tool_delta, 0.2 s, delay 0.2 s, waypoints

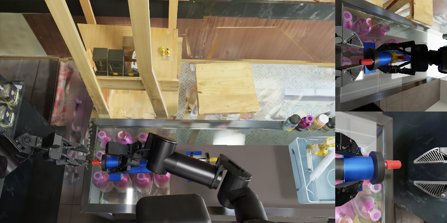R -202 1269 293, -59 81 -2, 0 3 100, 49. L -307 1191 302, 71 71 -1, -1 0 -100, 35. Camera 1342, 2 92 39, 100 -2 0

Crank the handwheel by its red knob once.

R500502497497501500455 L501500500501500500501
